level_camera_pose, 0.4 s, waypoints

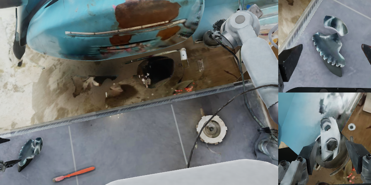R 305 1056 582, 4 90 43, 67 29 -68, 46. L -429 1095 152, 60 75 28, 60 -18 -78, 89. Camera 1191, 0 95 31, 100 0 0
R576764395504590543567529432046 L393774288560575528560482422089

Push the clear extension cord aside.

R577768397505590543567529432048 L393774288560575528560482422090
